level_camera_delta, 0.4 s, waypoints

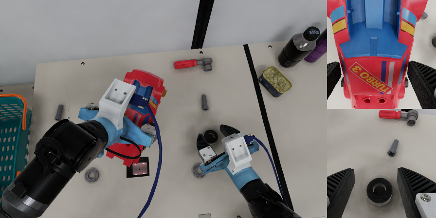R 139 658 154, -34 50 80, 92 1 38, 60. L -86 539 165, 21 87 44, 92 -1 -40, 93. Camera 723, -1 94 33, 100 1 0

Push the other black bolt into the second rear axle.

R504513503501502499501 L518529454496465504461
